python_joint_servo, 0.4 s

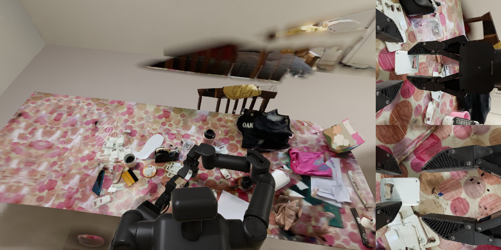R joints 102 -150 -84 -102 7 18 76, 399 -9 85, -7 5 -100, 57 82 0, 45. L joints 28 23 -23 -139 4 36 -3, 351 26 103, 75 -51 -42, -57 -82 0, 64. Camera -97 33 1333, 57 -3 -82, 0 -100 3
right.servo_j([1.773, -2.617, -1.458, -1.782, 0.126, 0.321, 1.327])
right.gripper.move(0.045)
left.servo_j([0.482, 0.402, -0.403, -2.429, 0.063, 0.633, -0.061])
left.gripper.move(0.064)

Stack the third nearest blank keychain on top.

right.servo_j([1.773, -2.618, -1.460, -1.781, 0.124, 0.322, 1.329])
right.gripper.move(0.032)
left.servo_j([0.420, 0.367, -0.438, -2.361, 0.049, 0.635, -0.058])
